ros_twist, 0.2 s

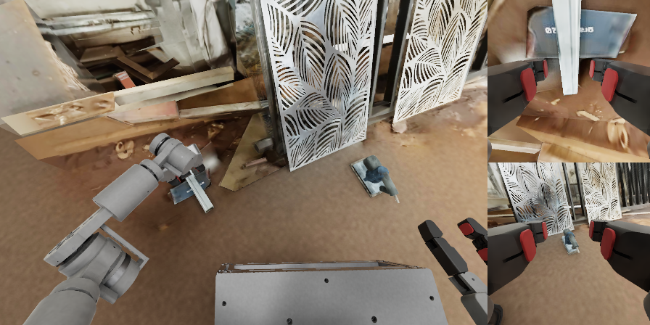R 278 -434 318, 93 2 -38, 2 -100 0, 106. L 546 442 20, 12 9 -99, -46 89 2, 106. Camera 261 199 941, 35 -2 -94, -2 -100 2

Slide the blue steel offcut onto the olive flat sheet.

right_twist: {linear: {x: 0.000, y: 0.000, z: 0.000}, angular: {x: 0.00, y: 0.00, z: 0.00}}
right_gripper: {position: 0.106}
left_twist: {linear: {x: -0.026, y: -0.014, z: -0.004}, angular: {x: -0.05, y: 0.06, z: -0.09}}
left_gripper: {position: 0.106}
